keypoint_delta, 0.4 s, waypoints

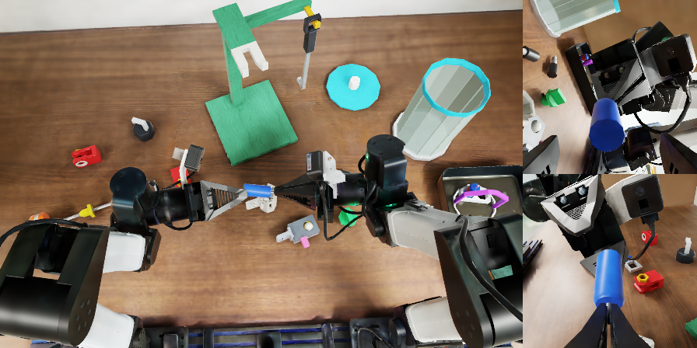R 25 729 251, -99 12 3, 3 6 100, 4. L -47 725 243, 98 4 18, 10 -95 -31, 64. Camera 890, -1 93 36, 100 1 0

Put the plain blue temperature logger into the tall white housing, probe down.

R500500500500500504500500496 L506499504499496505497504506
